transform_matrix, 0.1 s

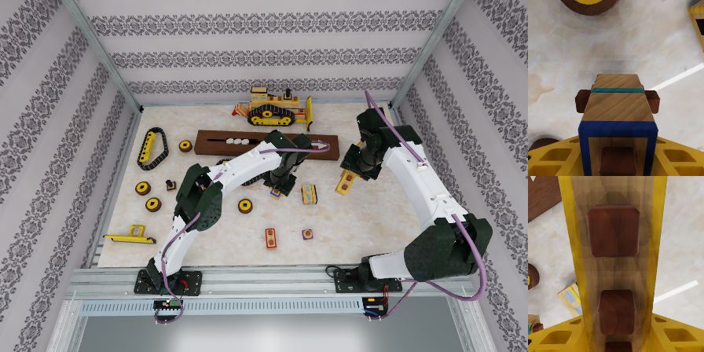R 297 -267 172, 26 4 -97, -48 -86 -16, 31. L 280 -41 79, 1 0 -100, -51 -86 0, 31. Camera -102 2 848, 49 1 -87, -1 -100 -1
right matrix: 0.838 -0.483 0.256 0.297 -0.507 -0.861 0.036 -0.267 0.203 -0.160 -0.966 0.172; gripper: 0.031
left matrix: 0.859 -0.512 0.009 0.280 -0.512 -0.859 -0.003 -0.041 0.009 -0.002 -1.000 0.079; gripper: 0.031

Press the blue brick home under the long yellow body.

right gripper: 0.000
left matrix: 0.835 -0.549 0.007 0.285 -0.549 -0.835 -0.011 -0.041 0.012 0.006 -1.000 0.070; gripper: 0.000
